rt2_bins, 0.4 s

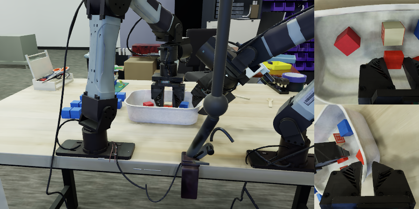R 193 -28 58, 62 32 -72, -40 -66 -64, 16. L 254 74 35, -1 0 -100, -8 -100 0, 29. Camera -547 22 349, 93 10 -36, 11 -99 0

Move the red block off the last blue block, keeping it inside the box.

0 128 128 128 128 128 128 212 128 129 120 128 129 128 206
